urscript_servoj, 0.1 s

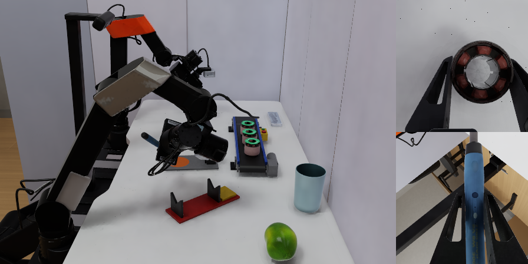R joints 11 116 -87 84 55 -5, 222 -145 120, -43 75 -51, -18 -62 -76, 15. L joints 5 90 -37 -9 0 -2, 342 371 54, 63 9 -77, 14 -99 0, 44. Camera 354 -1099 573, -3 92 -40, 100 4 0
servoj([0.1917, 2.0269, -1.5119, 1.4686, 0.9541, -0.0943]) # right
rq_move(215) # right
servoj([0.0899, 1.5674, -0.6395, -0.1554, 0.0027, -0.0269]) # left
rq_move(136) # left

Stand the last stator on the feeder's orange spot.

rq_move(255) # right
servoj([-0.0460, 1.5166, -0.6278, -0.1187, 0.0562, -0.0734]) # left
rq_move(166) # left
